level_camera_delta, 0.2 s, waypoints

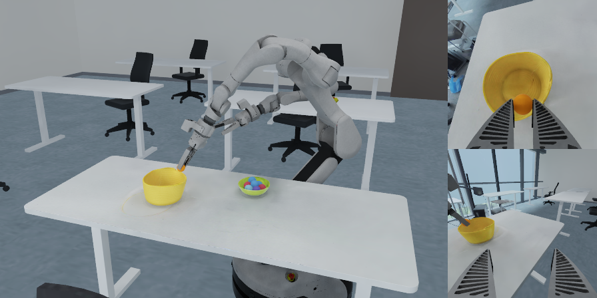R -24 642 2064, -88 37 -31, -33 1 95, 119. L -192 701 1695, -51 86 -4, 31 23 92, 37. Camera 859, 0 34 94, 100 0 0

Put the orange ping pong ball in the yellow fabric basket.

L470516498498504503497
